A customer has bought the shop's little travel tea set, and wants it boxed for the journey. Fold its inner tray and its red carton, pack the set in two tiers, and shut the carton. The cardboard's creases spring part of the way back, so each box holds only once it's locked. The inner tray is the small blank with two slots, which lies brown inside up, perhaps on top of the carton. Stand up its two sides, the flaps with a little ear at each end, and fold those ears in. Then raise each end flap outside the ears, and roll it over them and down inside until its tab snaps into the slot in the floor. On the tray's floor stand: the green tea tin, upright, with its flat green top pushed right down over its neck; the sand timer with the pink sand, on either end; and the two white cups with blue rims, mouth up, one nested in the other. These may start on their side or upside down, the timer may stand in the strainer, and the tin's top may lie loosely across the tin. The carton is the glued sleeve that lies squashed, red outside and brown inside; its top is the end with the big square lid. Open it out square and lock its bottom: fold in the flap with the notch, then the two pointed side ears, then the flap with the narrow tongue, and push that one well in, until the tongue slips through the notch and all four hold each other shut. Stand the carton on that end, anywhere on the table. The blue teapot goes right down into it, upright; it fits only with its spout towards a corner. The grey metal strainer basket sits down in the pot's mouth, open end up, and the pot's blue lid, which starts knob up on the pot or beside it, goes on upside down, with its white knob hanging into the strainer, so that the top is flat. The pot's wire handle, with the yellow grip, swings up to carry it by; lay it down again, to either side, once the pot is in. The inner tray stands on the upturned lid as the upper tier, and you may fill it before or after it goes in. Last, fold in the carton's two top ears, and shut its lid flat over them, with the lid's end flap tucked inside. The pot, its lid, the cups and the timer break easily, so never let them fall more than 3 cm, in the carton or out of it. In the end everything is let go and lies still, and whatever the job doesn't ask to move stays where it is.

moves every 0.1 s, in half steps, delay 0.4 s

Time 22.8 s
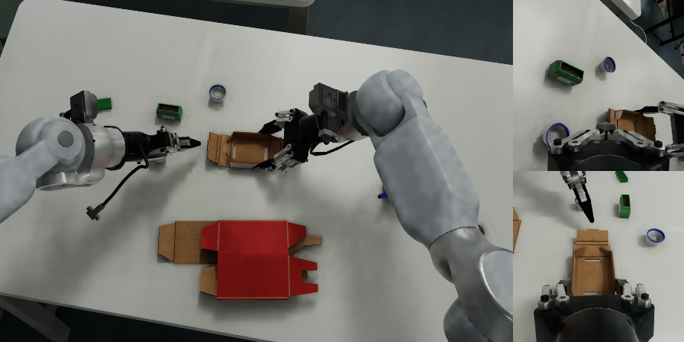C567 R497799390433574504507500600061e569722300 L474793392568565533570429495000e373708300

L498514500e505492508
L498516500e505490508
L496516500
L498510502
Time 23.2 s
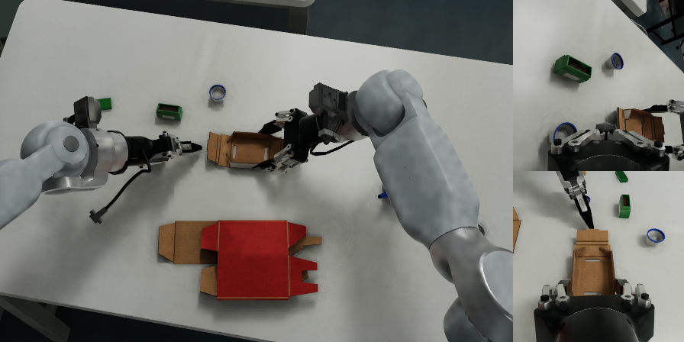C567 R497799390433574504507500600061e569722300 L474797392568565533570429495000e375708301

L496510500
L496508498
L494508497
L494508497
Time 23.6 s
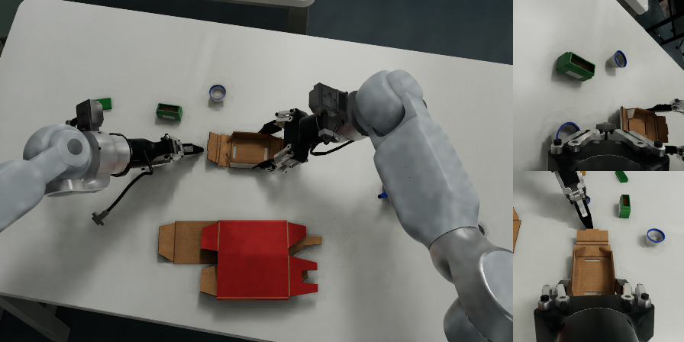C567 R497799390433574504507500600061e569722300 L474799393568565533570429495000e376708302

L494508497
L496508496
L496508496
L496508496
L496508496
L496508496
L496508496
L496508496
L496508496
L496508496
L496508496
L508494495
L518480494
L524470496500500500514
L530462497502500498508
L528464503502500498515
L526468503502502498509
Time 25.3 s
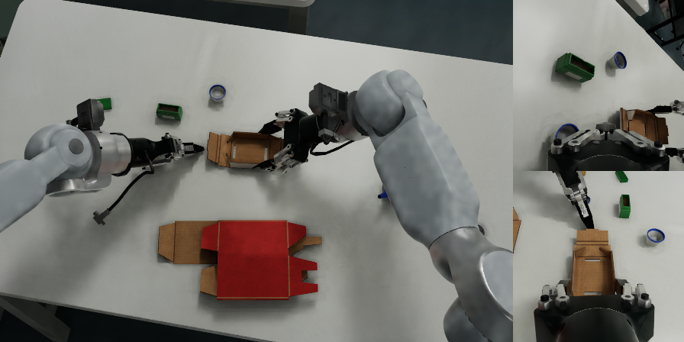C567 R497799390433574504507500600061e569722300 L475799393568566533571429495000e376708303

L528476503502500498513e509484511
L532480501502500498509e511484513
L532488499502502498506
L532492499
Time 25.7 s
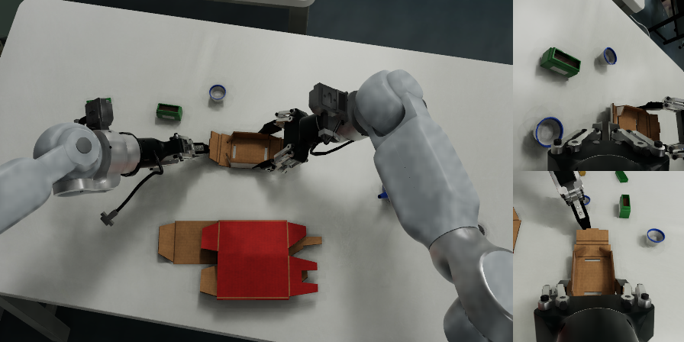C567 R497799390433574504507500600061e569722300 L479796391567566533571430496012e377706303

L528492499
L526492497
L522492500501500506500
L522492498501500514500
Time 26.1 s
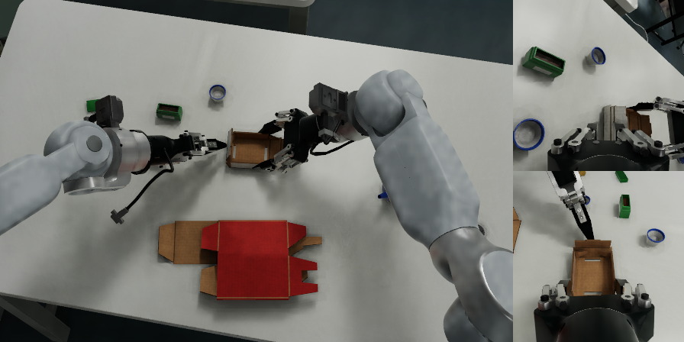C567 R497799390433574504507500600061e569722300 L483794391567566534571430495022e379705305

L520490498503502526500
L514492497501502532500
L514492497503502536500
L512492499503502536500
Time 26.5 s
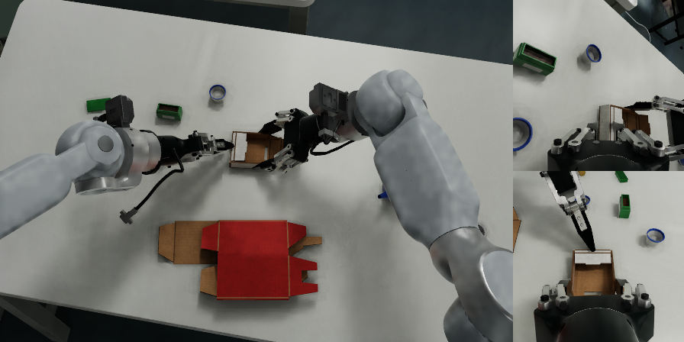C567 R497799390433574505507500600061e569722300 L486795392564568534574433495022e381704307

L512494499503502536500
L510496501503502536500
L508498501503502536500
L506498501503500536500e567500526
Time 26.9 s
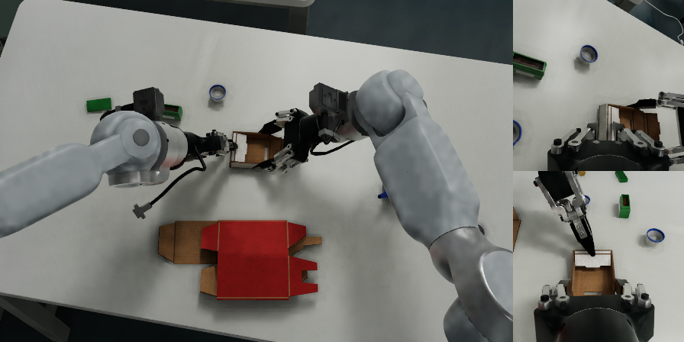C567 R497799390433574505507500600061e569722300 L487795391546582535588453495023e388699312

L504500504503500534493e564508520
L506502503501500530493
L502502504502500522491
L498502504501500514494
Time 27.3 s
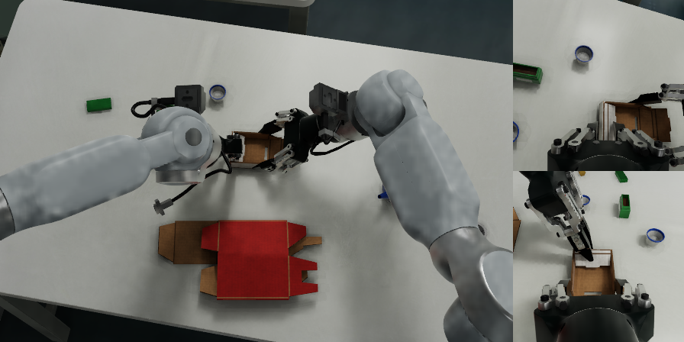C567 R497799390433574505507500600061e569722300 L487796391522590537597479493023e401695318

L498502504501500506493
L500500504500500502495e500518498
L500498504500500500488e496518496
L502498502500500498490
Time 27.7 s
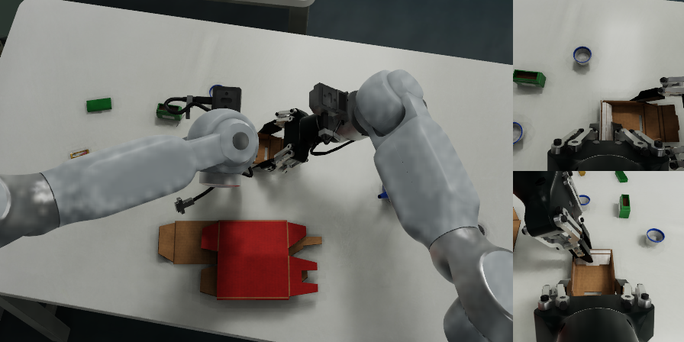C567 R497799390433574505507500600061e569722300 L488797391504593538600498493015e412696321

L504496502500500498492
L502496502500500498492
L502496502500500498492
L502496502
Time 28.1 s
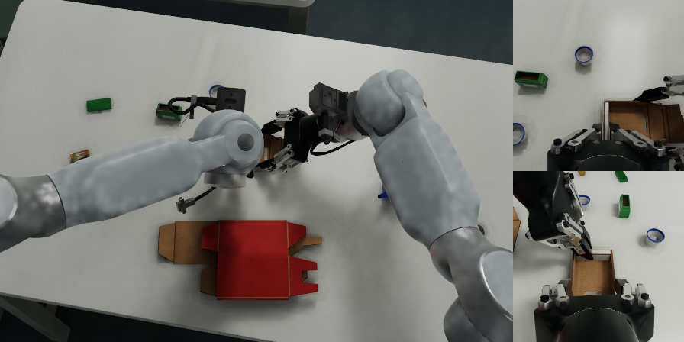C567 R497799390433574505507500600061e569722300 L487798391502593538600501493009e413698321

L502496502
L502496502
L502496502
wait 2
R498496498500500498514 L500498500
R498490498500498496512 L500500500
R512482495499498488511
R522476496498498484500
R520472498501498486500 L498502498
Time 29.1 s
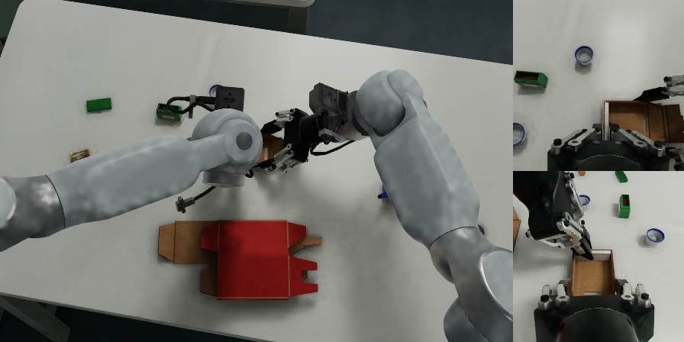C567 R497799390433574505507500600062e569722300 L487798391502593538600500493009e412698321

R510476499501498492500 L498502498
R508482497499498494500 L498502500
R510484499 L498502500
R510482501500498496500
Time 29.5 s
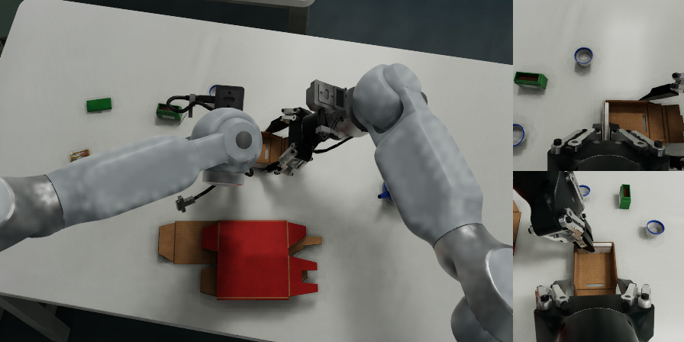C567 R501798389441580504507500600073e571719301 L487797391503593538600500493009e412698321

R510484501
R508484499502498496500 Le496510498
R506486499e508478503 Le496510498
R500486500e505480506
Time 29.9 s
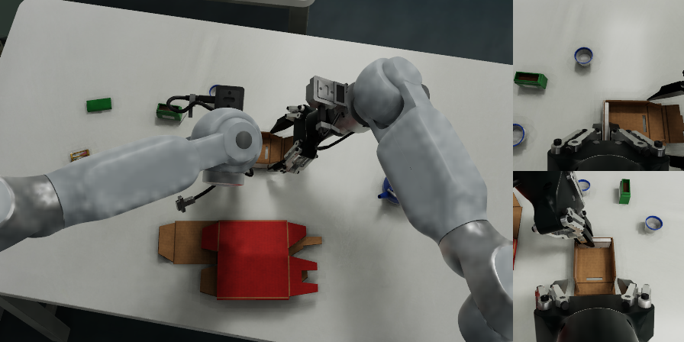C567 R504796389445583503507501600073e572717301 L487797391503593538600500493009e412698321

R498488500
R494490501
R492488501
R492488501
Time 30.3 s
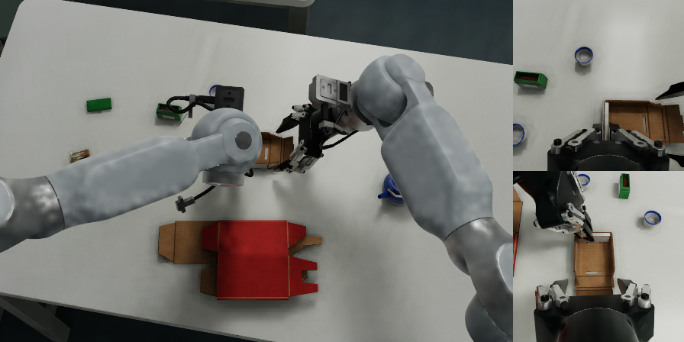C567 R507796389447585503507500600073e574715301 L487797391503593538600500493009e412699321

R492488501
R494492501
R496494498
R498496500
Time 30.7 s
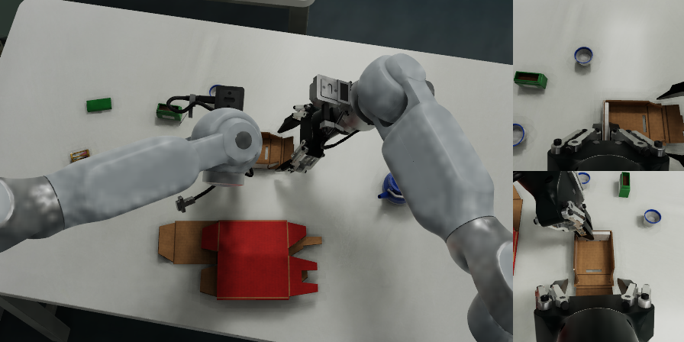C567 R507795389447585503507500600073e574714301 L487797391503593538600500493009e412699321

hold
hold
hold
hold
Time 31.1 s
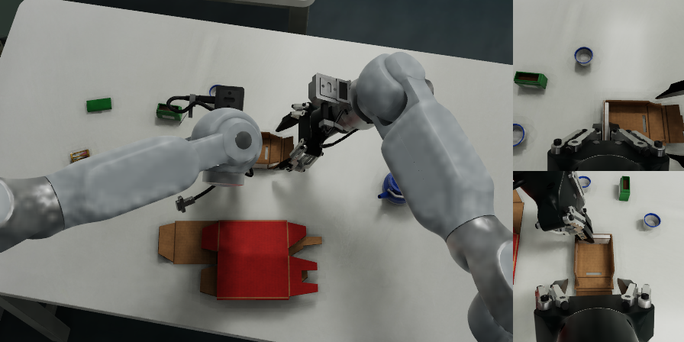C567 R506794389447585503506500600073e574714301 L487797391503593538600500493009e412699321

R502506502500500498492
R504512504498498498492
R502510502498498498494
R504504502500500498482
R502500502500500500483
R498500500500500500472
